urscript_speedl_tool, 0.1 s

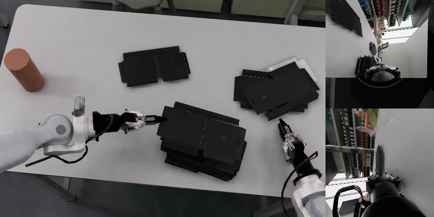R 355 1088 375, -23 27 93, 10 96 -25, 25. L 4 969 348, 98 13 12, 14 -99 -4, 0. Camera 1117, 0 93 36, 100 0 0

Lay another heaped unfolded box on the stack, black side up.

speedl(in_tool([0.003, -0.015, 0.064, 0.00, 0.00, 0.00]), a=5) # right
rq_move(178) # right
speedl(in_tool([0.002, -0.084, 0.016, -0.01, 0.02, 0.04]), a=5) # left
rq_move(255) # left
